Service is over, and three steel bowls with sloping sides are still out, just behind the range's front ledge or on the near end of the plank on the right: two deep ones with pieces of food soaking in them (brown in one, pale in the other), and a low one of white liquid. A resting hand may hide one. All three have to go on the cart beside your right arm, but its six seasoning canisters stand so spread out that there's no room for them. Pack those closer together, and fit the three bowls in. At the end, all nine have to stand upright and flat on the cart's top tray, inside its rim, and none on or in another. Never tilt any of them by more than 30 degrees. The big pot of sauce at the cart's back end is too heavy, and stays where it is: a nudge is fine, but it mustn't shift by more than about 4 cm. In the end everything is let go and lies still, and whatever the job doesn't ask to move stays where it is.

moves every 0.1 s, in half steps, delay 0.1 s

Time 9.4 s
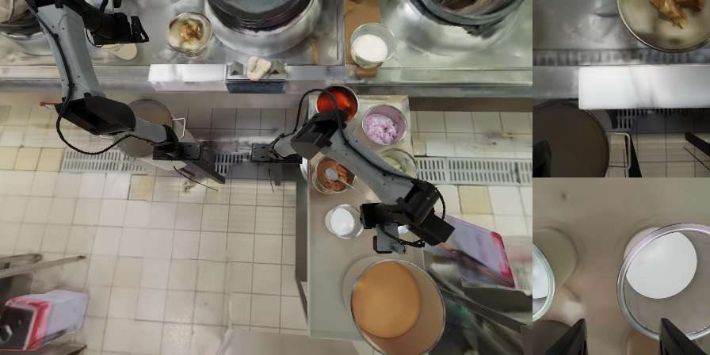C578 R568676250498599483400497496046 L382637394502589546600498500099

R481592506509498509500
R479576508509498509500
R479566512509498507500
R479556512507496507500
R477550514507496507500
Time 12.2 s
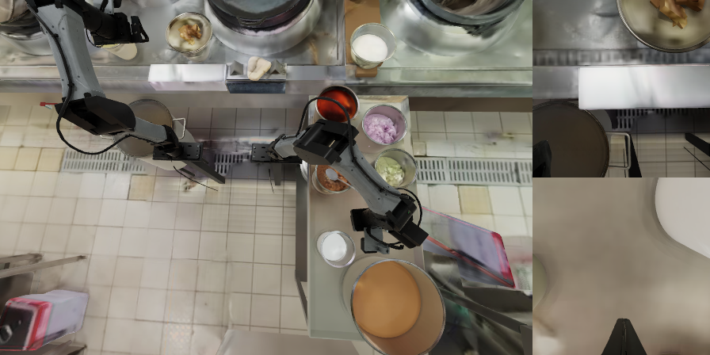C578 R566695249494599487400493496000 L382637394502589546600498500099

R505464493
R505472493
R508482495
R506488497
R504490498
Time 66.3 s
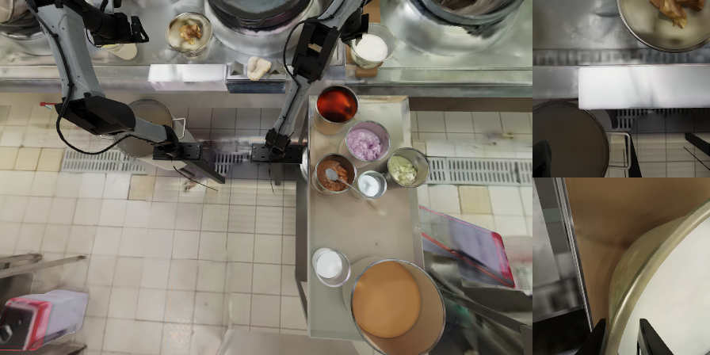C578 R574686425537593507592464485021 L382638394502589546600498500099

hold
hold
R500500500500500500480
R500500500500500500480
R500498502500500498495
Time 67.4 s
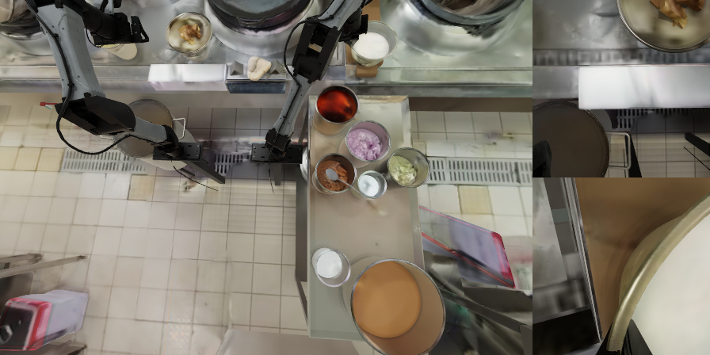C578 R572687425534594507593467485005 L382638394502589546600498500099

R506438499
R510438501505500491497
R515442507509500489497
R515442507511500487497
R517442506510500485497
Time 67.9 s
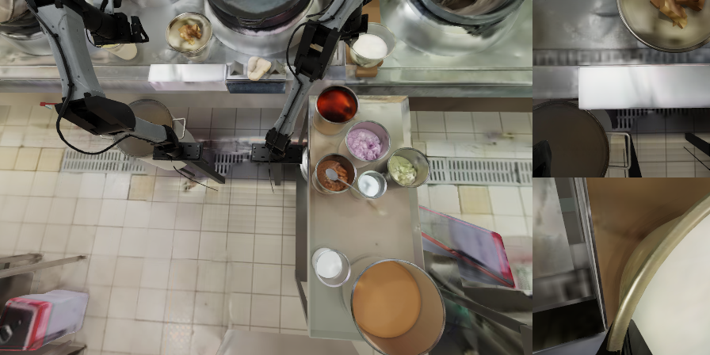C578 R571686424530595503595471487005 L382638394502589546600498500099

R515444505508500485497
R515444505508500485497
R517444504508502485497
R514452501507502487497
R510462497505502489497
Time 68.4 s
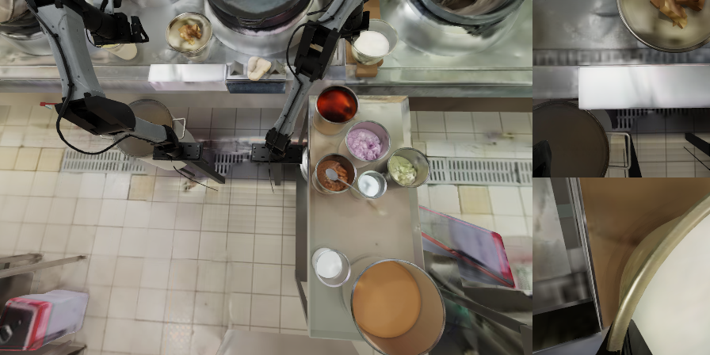C578 R572683425532595505594469486005 L382638394502589546600498500099

R506472495503500494497
R502474496
R500474498
R500476498
R500484498
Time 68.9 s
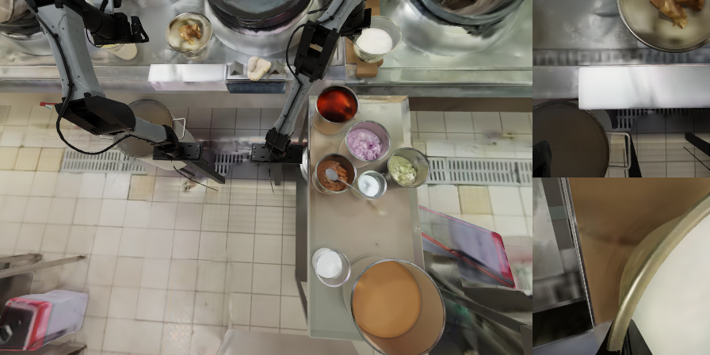C578 R573681425535594506593466486005 L382638394502589546600498500099

R500494498
hold
R498510500
R498510500
R498510500
R500502482498506502497
R504494461498510502497
R510484421498520502497
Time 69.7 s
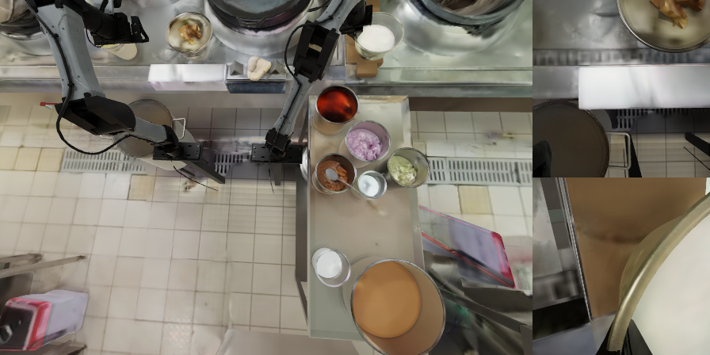C578 R573678424536593507593466485005 L382638394502589546600498500099

R523472389500532500497
R540474359502544498497
R550484348504552498497
R558512345500556498497
R561536349496558500497
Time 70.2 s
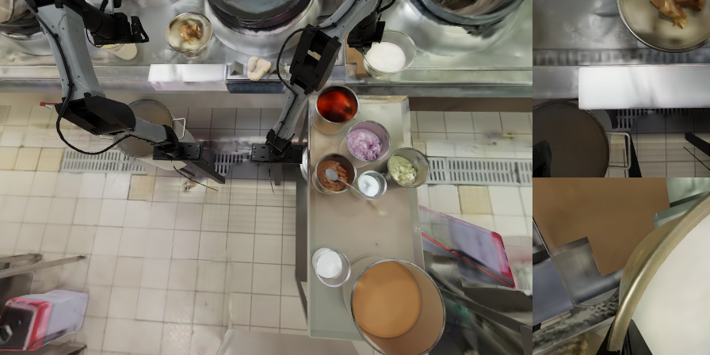C578 R579672400537593500587466465005 L382638394502589546600498500099

R557564371496552502497
R551582390496544504497
R537590416497534506497
R525590435497526506497
R515586454497520506497
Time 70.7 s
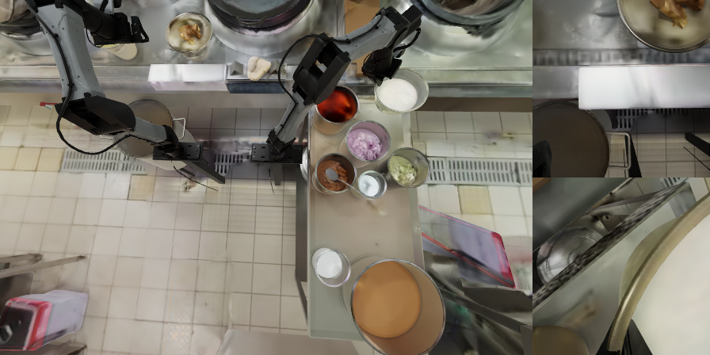C578 R593682375536592489572465440005 L382638394502589546600498500099

R510586465497516506497
R503584474495512507497
R500586478495510509497
R496584480493508511497
R494584483493506511497
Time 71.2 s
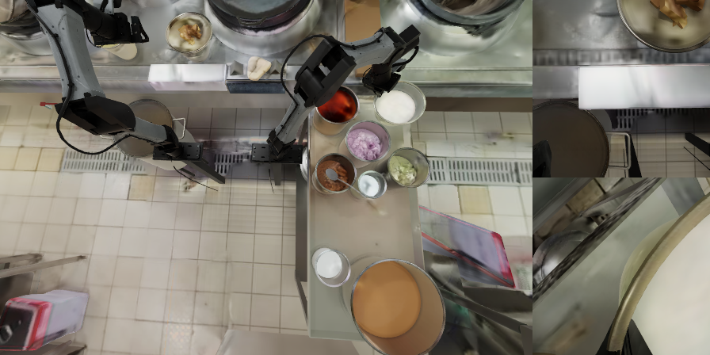C578 R596691371538592488567464434005 L382638394502589546600498500099

R492584485493506511497
R490584485491504513497
R488582485490504515497
R491580487492504515497
R491574487491504513497
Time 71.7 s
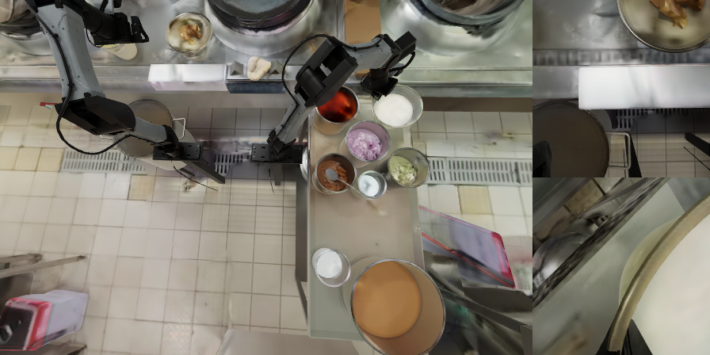C578 R597695370539592489566464434005 L382638394502589546600498500099

R488568485491504513497
R488564485491504513497
R488562485491504513497
R489560487491504513497
R489560487491504513497
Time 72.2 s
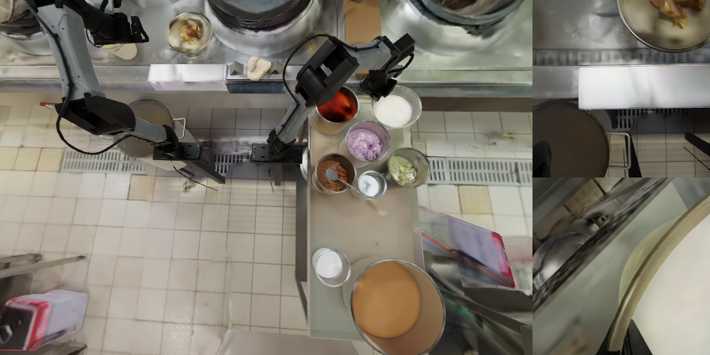C578 R597697370538592488566464434005 L382638394502589546600498500099

R489554487491504513497
R491536489495504509497
R497512494
hold
R502496502
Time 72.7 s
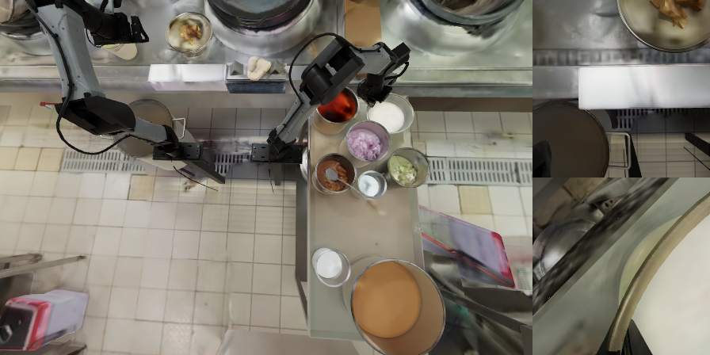C578 R595705368532593484567466434005 L382638394502589546600498500099

R502496502
R502512502500498504497
R502530502501498510497
R502530502501498510525
R502524504503498508525
R495528509503498512516
R481536514506494517500
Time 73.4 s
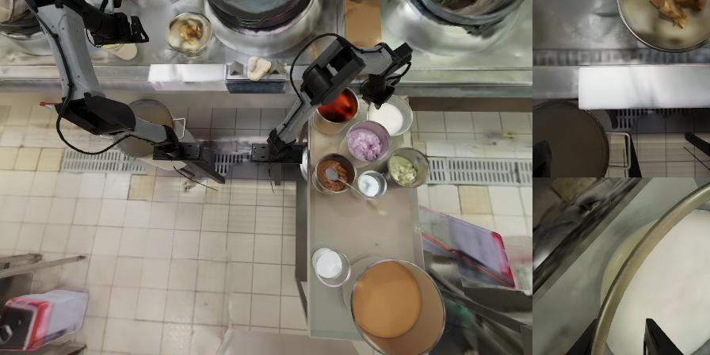C578 R598704366535592481564462433028 L382638394502589546600498500099

R482536516508494517500
R482536516508494517500
R476514519508496517500
R472486521510496515500
R472448525511496509500
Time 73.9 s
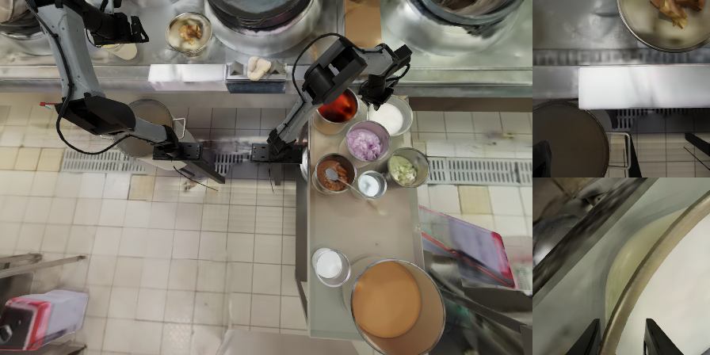C578 R596706366531593480566464434028 L382638394502589546600498500099

R473424527511498505500
R471400531514498501500
R474384539517498494500
R453378547521498492517
R429380554523500494517
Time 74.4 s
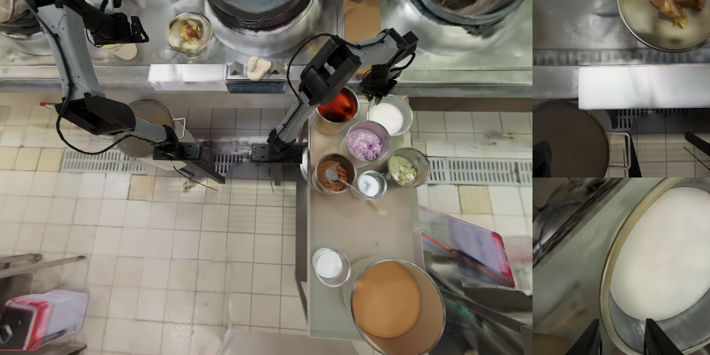C578 R592693367528594479568465436032 L382638394502589546600498500099

R398390565528500495508
R379398573532500495500
R361416575534502498500
R344434569532504503500
R335460561531506511500
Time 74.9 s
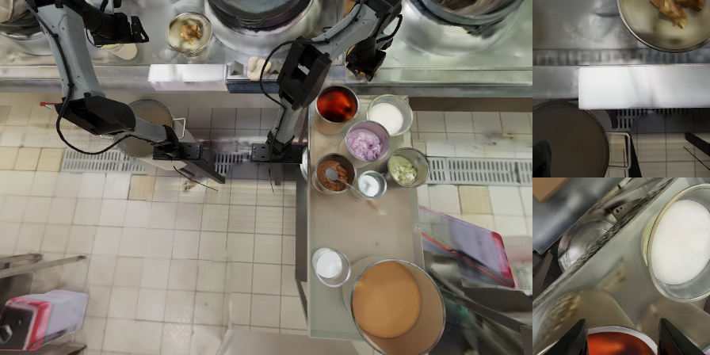C578 R573670379536593492569468435045 L382638394502589546600498500099

R331474558530506513500
R331484554528508517500
R328488552526508517500
R328496548526510521500
R328500546524510522500
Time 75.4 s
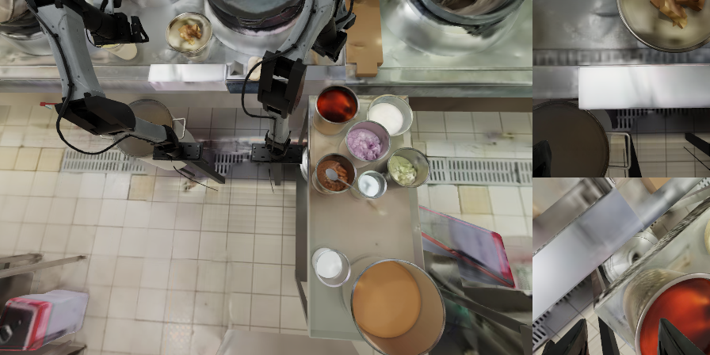C578 R542662394535593508571480433045 L382638394502589546600498500099

R327506540521512526500
R329510538519512526500
R331512536517512528500
R333512536515512529500
R335514541513512531500
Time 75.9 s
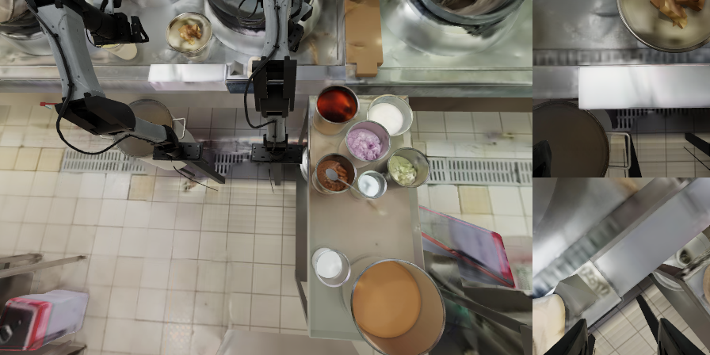C578 R508661405526594521574495433045 L382638394502589546600498500099

R334512547513512531500
R334510547513510533500
R332510546511510533500
R332512544508508533500
R331514540504506534500
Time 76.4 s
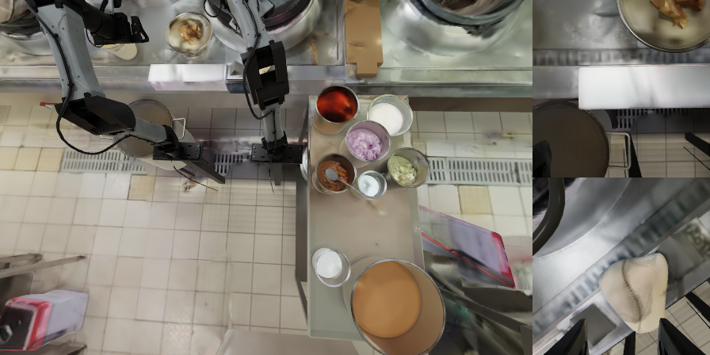C578 R476663416514594530573510433045 L382638394502589546600498500099

R331514538500506534500
R331514536498504534500
R338516531495504533500
R347520522493502531500
R376518511491502525500
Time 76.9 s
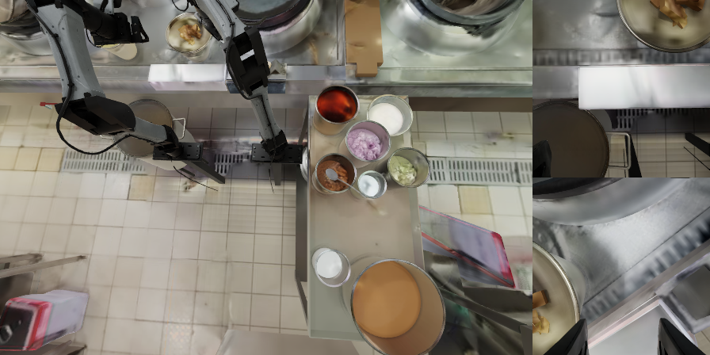C578 R444665427499594534570525433045 L382638394502589546600498500099

R404516502490502521500
R441510494490502517500
R465506488491500513500
R478506484491500509500
R480506484491498507500
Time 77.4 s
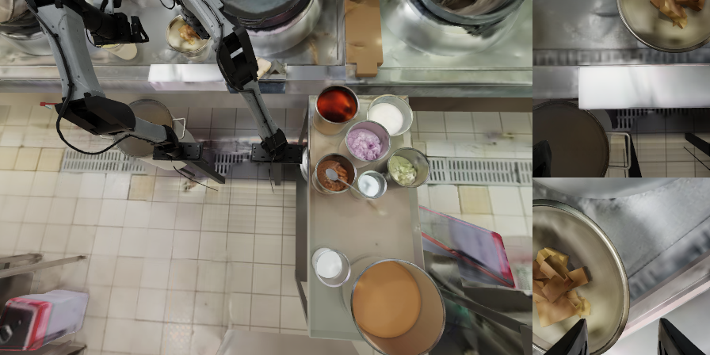C578 R431666431492594533567530432045 L382638394502589546600498500099

R480508484491498507500
R480512484493498507500
R484510486492498505500
R489510487494498503500
R495508492
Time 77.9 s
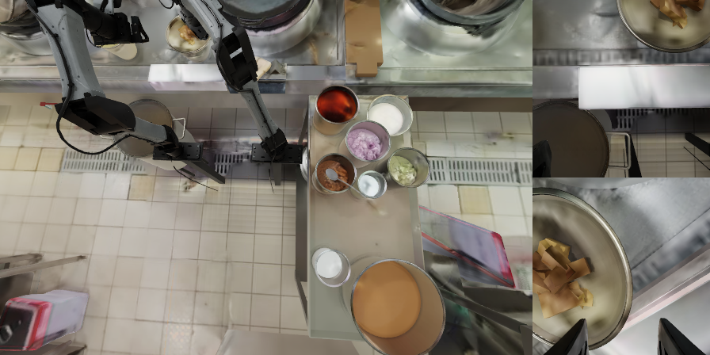C578 R429666429489594531566530432045 L382638394502589546600498500099

R500508496
R502508498
R504508498
R504508498
R502506498
hold
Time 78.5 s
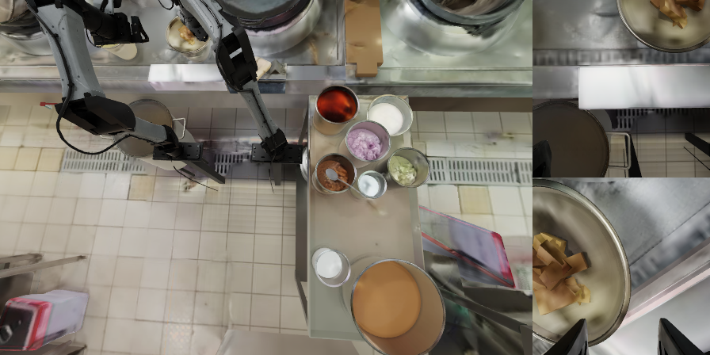C578 R429667429489595530566529431045 L382638394502589546600498500099

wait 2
R502520496
R501538492
R496552498
R489536507506500503500
R490522517511500505500
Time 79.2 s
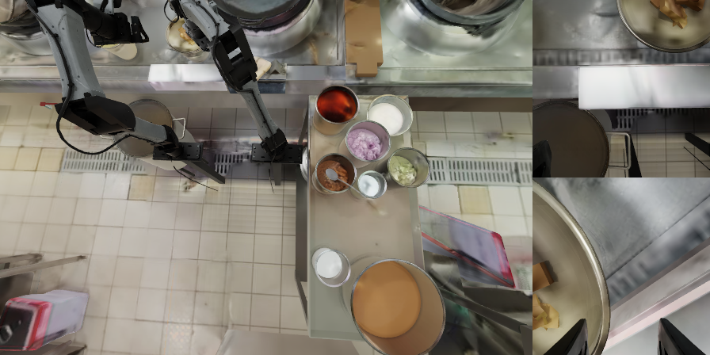C578 R428680428492596526568524431045 L382638394502589546600498500099

R492522519509500505500
R494520519506502503500
R494520521
R494524521
R496530519
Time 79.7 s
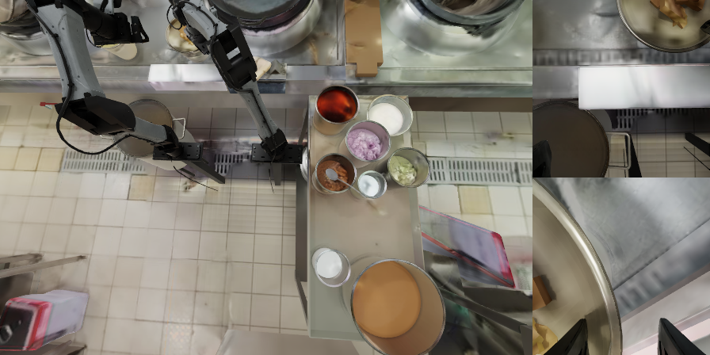C578 R425686431489595529567529432045 L382638394502589546600498500099

R498516518
R496500519
R496490519504500502488
R496480519506500503488
R498474518506502503494
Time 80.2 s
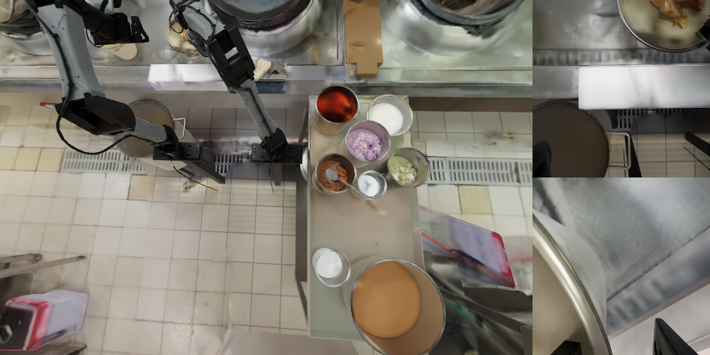C578 R425691432491596527568526431036 L382638394502589546600498500099

R496474519506502503500
R496474519508502503500
R498478516506500503500
R499482514506500503487
R499484510504500504487
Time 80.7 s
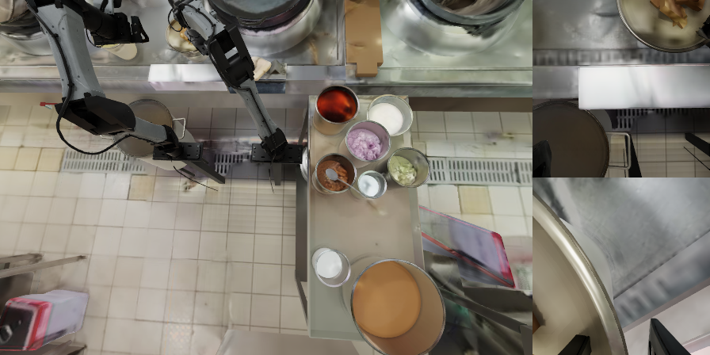C578 R424690433490596528567527431030 L382638394502589546600498500099

R501490506504500502494
R498490504
R500492504
R500494502
R500494502502500500479
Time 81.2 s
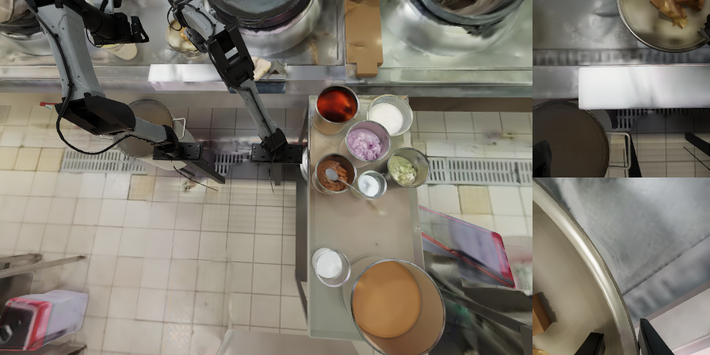C578 R424689433489595529567528432021 L382638394502589546600498500099

R502494500500500500479
R502496498500500500494
R504500496498500498495
R504500496498500498495
R504500496498500498495
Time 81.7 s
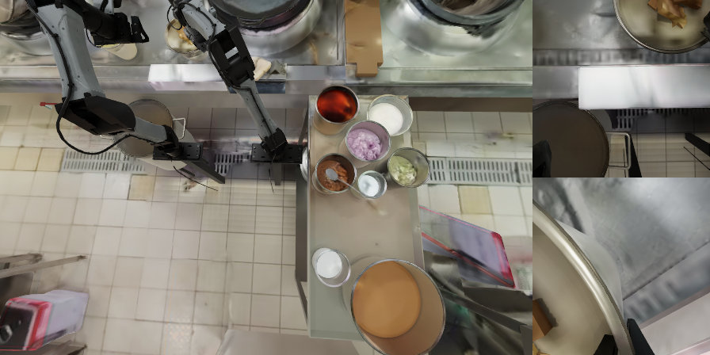C578 R424688434489595530567530432006 L382638394502589546600498500099

R502488498
R502474498
R498458502
R493446511506500503495
R488452517509500507495
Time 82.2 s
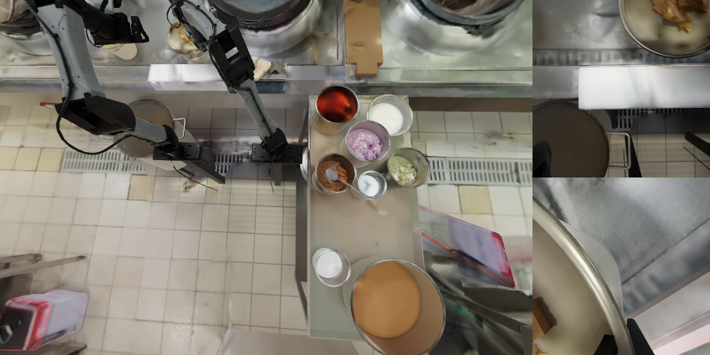C578 R426686431493597525568523430006 L382638394502589546600498500099

R484458524511500509495
R484464522511500509495
R484470520511500509495
R484472518511500509495
R486472518511502509495
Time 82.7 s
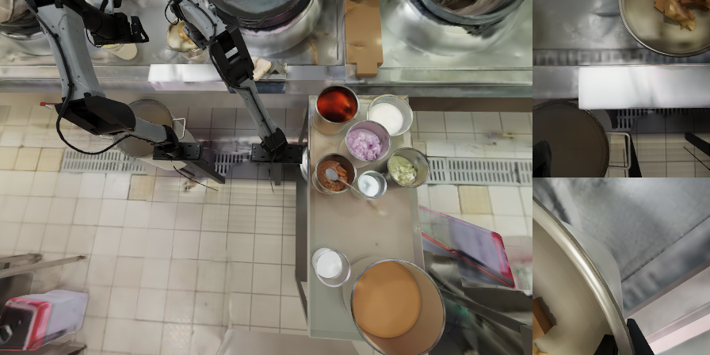C578 R426684431493597525568523431006 L382638394502589546600498500099

R486474518509502507495
R489476513509502507495
R493486509504500504495
hold
hold
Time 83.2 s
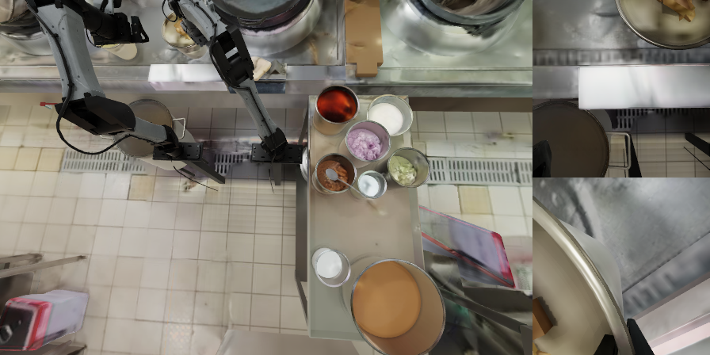C578 R424681434490595530567529432006 L382638394502589546600498500099

hold
hold
hold
hold
hold
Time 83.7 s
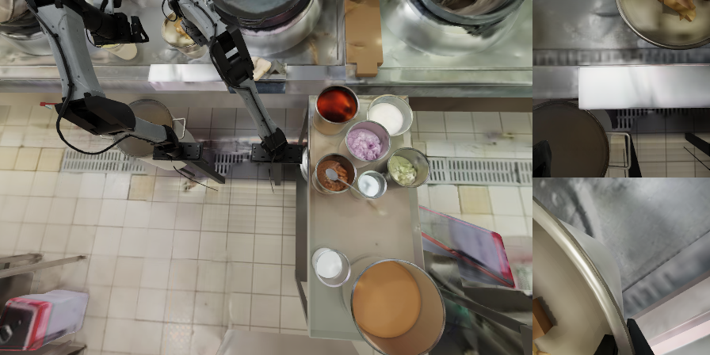C578 R424681434490595529567528432006 L382638394502589546600498500099

hold
hold
hold
R502482496 L498502502500498500460
R505462493 L494502503500496498460
R516432480 L492504505500494498468
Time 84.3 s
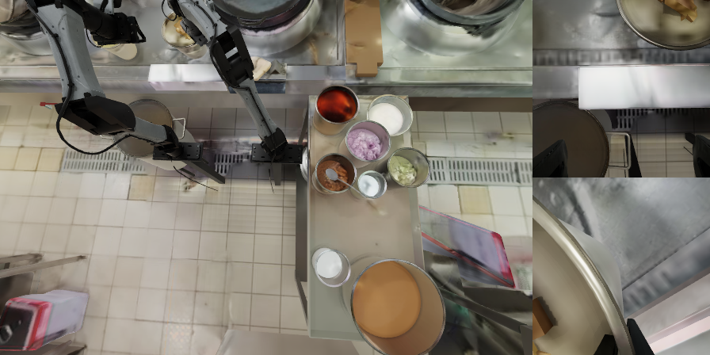C578 R425680433491596528568527431006 L382638394502589546600498500069

R523410469 L488506505498492496486
R544398443 L485508508498488496493
R562376423509498507495 L481510512497484494500
R583364407513498509495 L479510514497482494500
R601376393511500507495 L477512514499480492500
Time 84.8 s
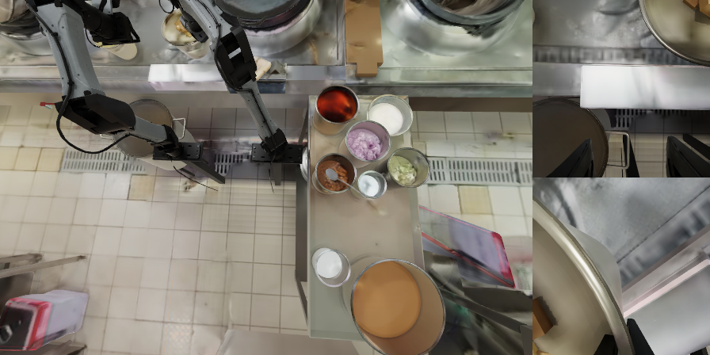C578 R431667424492596526568524431006 L381638395501589545600497504046

R613410388504500504495 L476512517499478492500
R619444387498502500495 L473514515497476492500
R621468389496504498495 L471520515495474490500
R619476391498506500495 L470520517495472490500
R624480395498510500495 L468520517497470490500
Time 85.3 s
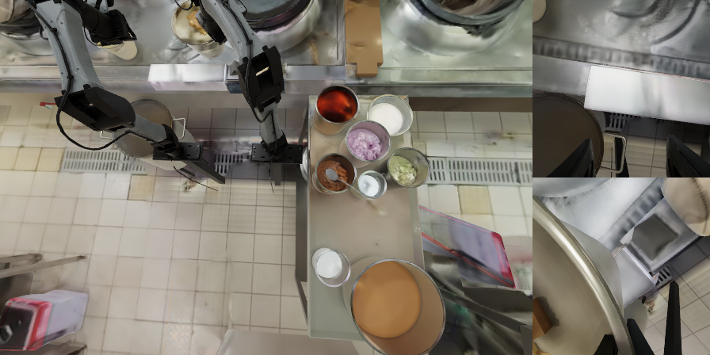C578 R455649404491595530564529429006 L377640397499590544598493517046

R626484394498512500495 L466520518497470490500
R626496398498520500495 L464522518495468488500
R625506403498524500495 L464524518495468488500
R625514405496532500495 L464520520497468490500
R623518407494538501495 L466516518497468490500
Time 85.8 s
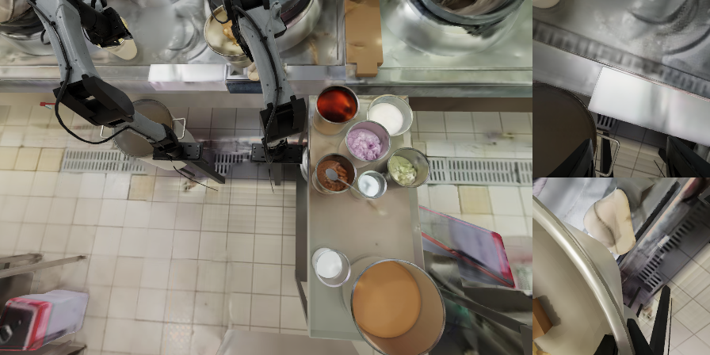C578 R484643384497594534550531419006 L372643401497591542593488534046

R621522409496548502495 L463516516497468490500
R617524411496554502495 L462514520499468492500
R610526414498560502495 L462510520501468492500
R600528417498562502495 L462508520499468492500
R593528426496564504495 L460508520499466492500
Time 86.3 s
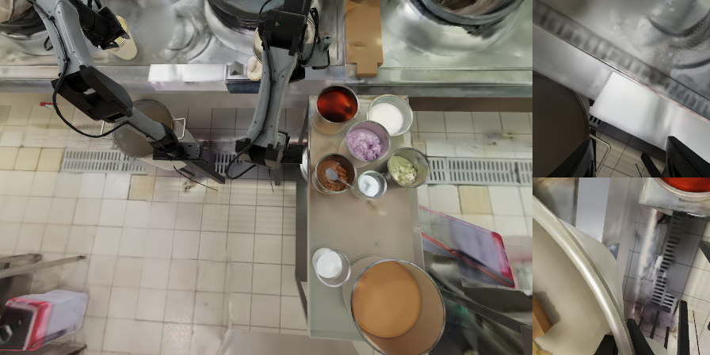C578 R514642364515593534507534406006 L367647404496592539585483550046

R587526431495564509495 L460508522501466494500
R590526434493564513495 L460506520502466496500
R592524434494566517495 L458506520502466496500
R593520426497566514495 L456506521502466496500
R596512420501568510495 L456508521501466494500
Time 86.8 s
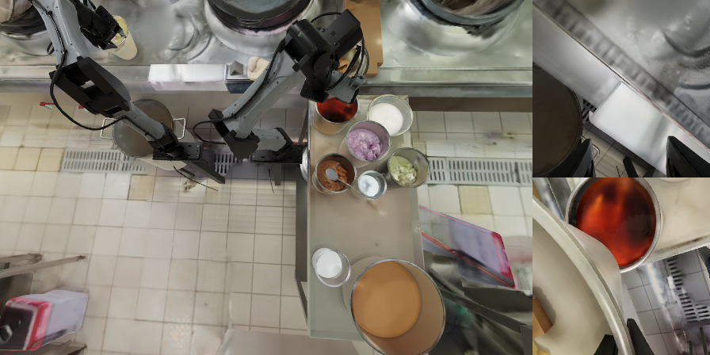C578 R537644345529594518454530416006 L362650407494593536574480564046

R595506408504566504495 L456506521501466494500
R596498399506564497495 L456506521502466496500
R589500388506562497495 L456506521502466496500
R582504383506558499495 L456508519502466496500
R571504376504552500495 L456508521502466496500
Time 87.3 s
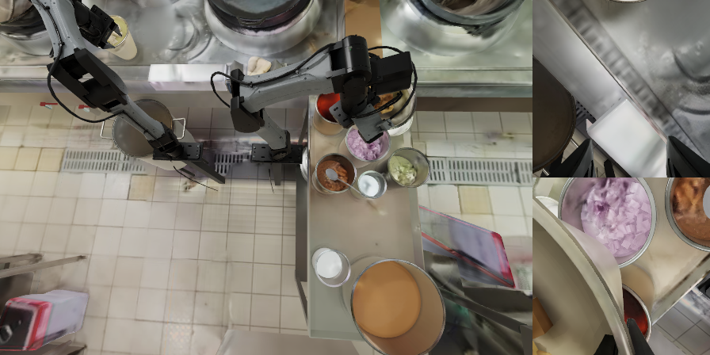C578 R557645319531595501417528452006 L357653411492594534560477577046

R567504372504548500495 L456508519500464496500
R557502367504544498495 L456508521500464496500
R552502364504542498495 L454510519500464496500
R546502360504538496495 L455510517500466496500
R544502359504534496495 L455510517500466496500
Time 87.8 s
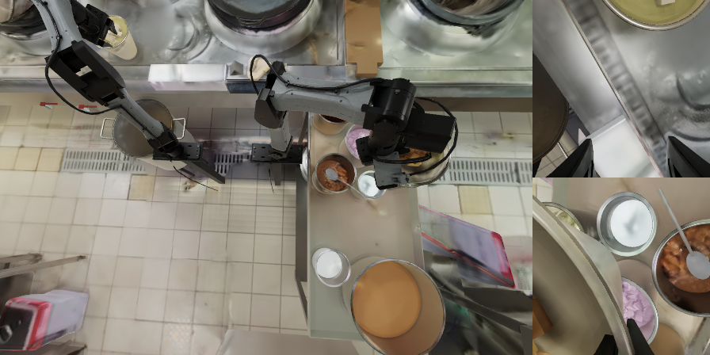C578 R568645288528595489404527488006 L351655415490594531544476587046

R538518361504530496495 L455510517502466498500
R536534366504526496495 L455512515500464498500
R532566380504520498495 L453512515500464496500
R533588392504516498495 L454512517500464496500
R524606425506508497495 L453514515500464496500
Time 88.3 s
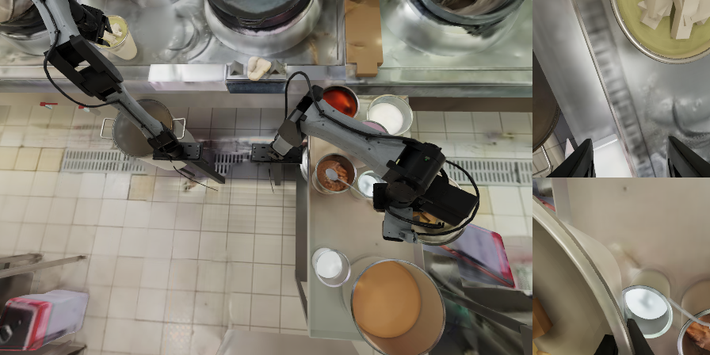C578 R575651256527594481405529512006 L346658419488595529526474593046

R513626454508504501495 L457514513500466496500
R501632488513500507495 L457514511500466496500
R496628504513496507495 L457514511498466496500
R493608513513496505495 L459512510498466498500
R492594515510496503495 L461514508498468498500
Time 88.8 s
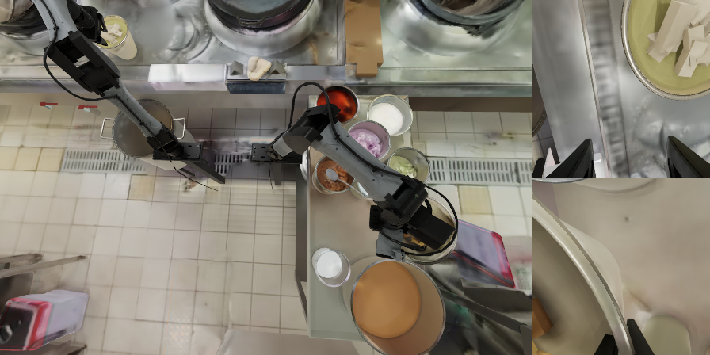C578 R579672245527594478406530516006 L340660423487595527508473596046

R492580517510496501495 L462512506498470498500
R492574517510496501495 L464512504498472498500
R492568519510496501495 L466512504498476498500
R492562519510496501495 L468512503498478498500
R492558519510496501495 L472510501498480498500
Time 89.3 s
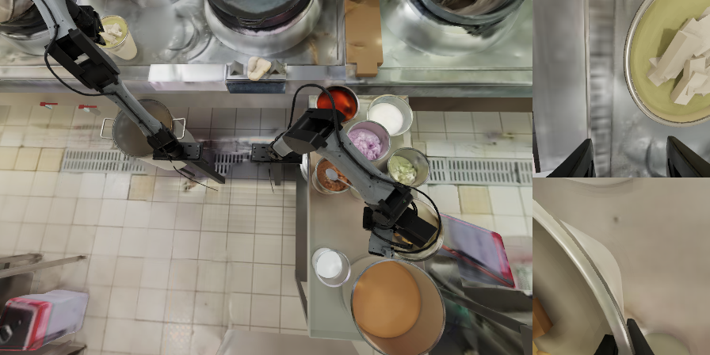C578 R579683245527594478406530516006 L336662425485596526494473596046

R492556519510496503495 L474510501496482500500
R492552519510496501495 L476508499496484500500
R492548519510496501495 L476508501496484500500
R490540519510496501495 L478508498496488500500
R492534519510496501495 L479508496498490502500
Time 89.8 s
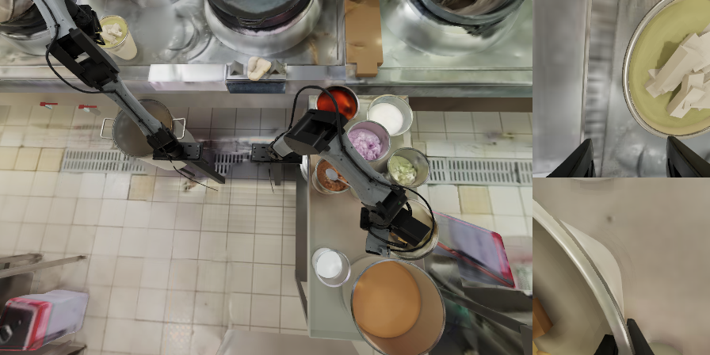C578 R579688245526594479406530516006 L334663427485596524486474596046

R492530519508496501495 L483508494498492502500
R492530519508496501495 L485508493496492502500
R492530519508496501495 L485508493496494502500
R492528519508496501495 L485508493496494502500
R494522517508496501495 L487508495
